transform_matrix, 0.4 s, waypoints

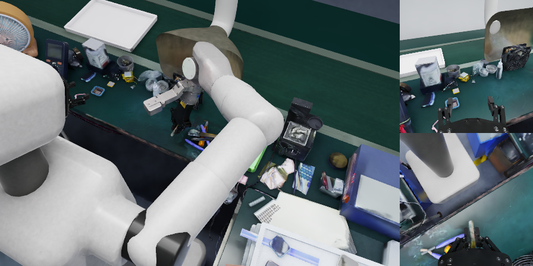R 395 -25 86, -34 21 -92, 52 85 0, 12. L 362 329 139, 93 -26 -27, -28 -96 -3, 70. Camera -62 -342 966, 46 23 -86, 43 -90 -1
right matrix: -0.780 0.522 -0.344 0.395 0.480 0.853 0.206 -0.025 0.401 -0.005 -0.916 0.086; gripper: 0.012
left matrix: 0.254 -0.281 0.926 0.362 -0.103 -0.959 -0.263 0.329 0.962 -0.028 -0.272 0.139; gripper: 0.070

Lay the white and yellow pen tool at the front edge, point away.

right matrix: -0.903 -0.015 -0.430 0.386 -0.092 0.983 0.158 0.003 0.420 0.182 -0.889 0.054; gripper: 0.006
